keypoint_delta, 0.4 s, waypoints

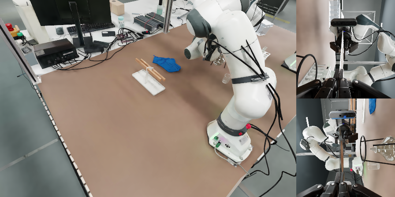R 711 584 1146, -58 0 -81, 0 100 0, 3. L 583 585 1065, 85 1 52, 0 -100 1, 3. Camera 774, 5 76 65, 100 -7 0

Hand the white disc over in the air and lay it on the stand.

R500500500500497500500506500 L500500500500504500500496500
